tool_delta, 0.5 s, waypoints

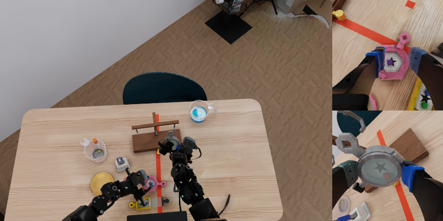R 13 1148 410, -18 60 78, 76 59 -28, 58. L -85 1225 269, 69 62 37, 47 0 -88, 33. Camera 1299, -1 90 44, 100 1 0

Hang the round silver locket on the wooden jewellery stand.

R507509501500500500459 L500500500500500500501
